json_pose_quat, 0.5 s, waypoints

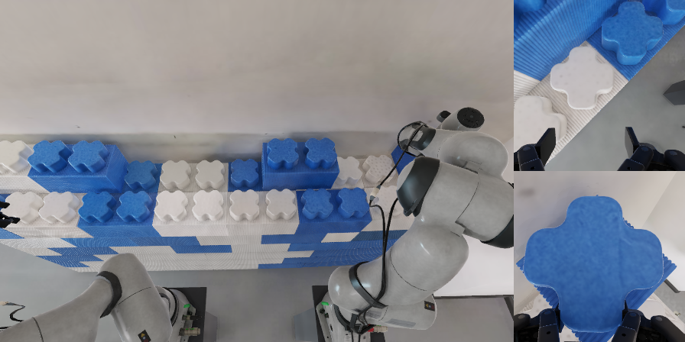R 538 -686 1101, 29 -26 -92, -68 -74 -1, 57. L 305 847 1078, 22 -21 -95, -70 -71 0, 78. Camera -80 21 2019, 50 -3 -86, -2 -100 2
{"right": {"position": [0.538, -0.686, 1.101], "rotation": [0.069, 0.913, -0.356, 0.185], "gripper": 0.057}, "left": {"position": [0.305, 0.847, 1.078], "rotation": [0.057, 0.913, -0.376, 0.145], "gripper": 0.078}}

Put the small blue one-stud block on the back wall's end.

{"right": {"position": [0.536, -0.684, 1.074], "rotation": [0.067, 0.914, -0.354, 0.185], "gripper": 0.016}, "left": {"rotation": [0.058, 0.913, -0.376, 0.146]}}
